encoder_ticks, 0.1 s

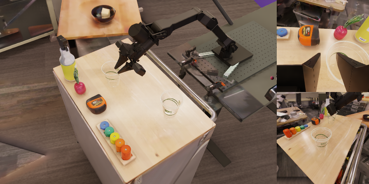R joints -4 133 125 -29 1 -8, 641 -52 133, 79 -8 -60, -1 -99 12, 25. Camera 984 669 920, -34 -55 -76, -85 52 0
2000,3560,3474,1715,2064,1960,25

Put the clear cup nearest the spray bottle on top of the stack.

2001,3567,3476,1720,2067,1963,26
